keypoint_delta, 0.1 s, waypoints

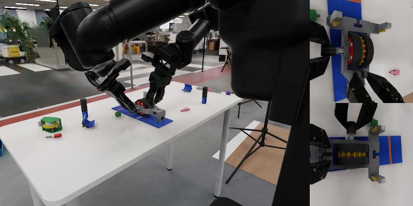R -11 325 891, -25 93 28, 74 -1 68, 25. L -107 352 884, 45 82 37, 67 -4 -74, 24. Camera 403, 0 34 94, 100 0 0

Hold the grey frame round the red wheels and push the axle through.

R499500500519500518483500484 L501499503483501517516500481
